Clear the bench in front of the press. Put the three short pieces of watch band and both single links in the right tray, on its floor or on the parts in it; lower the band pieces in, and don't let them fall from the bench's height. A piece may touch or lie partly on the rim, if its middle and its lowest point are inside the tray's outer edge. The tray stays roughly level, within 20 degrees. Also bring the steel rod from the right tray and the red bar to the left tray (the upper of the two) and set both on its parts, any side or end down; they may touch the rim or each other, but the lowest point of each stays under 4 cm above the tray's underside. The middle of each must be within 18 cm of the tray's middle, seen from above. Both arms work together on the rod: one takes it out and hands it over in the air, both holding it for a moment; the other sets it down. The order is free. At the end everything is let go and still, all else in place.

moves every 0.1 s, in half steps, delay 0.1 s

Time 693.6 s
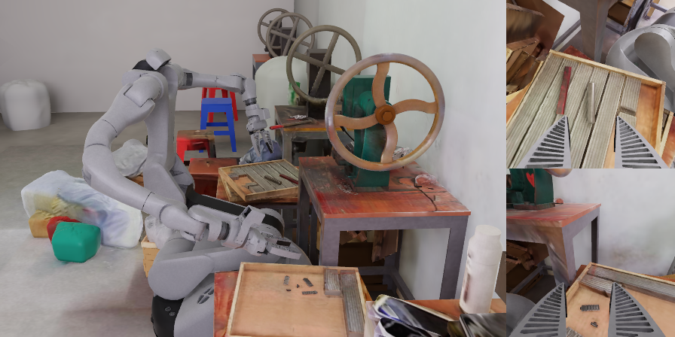C520 R530696590587540530533498406071e381632590 L514690816527591468422501438072e410589831

hold
hold
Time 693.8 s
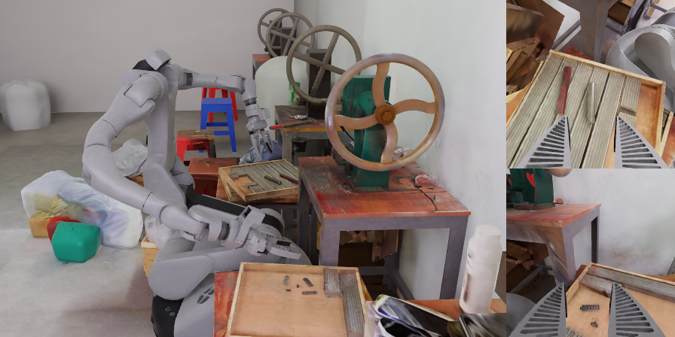C520 R530696590587540530533498406071e381632590 L514690816527591468422501438072e410589831

done
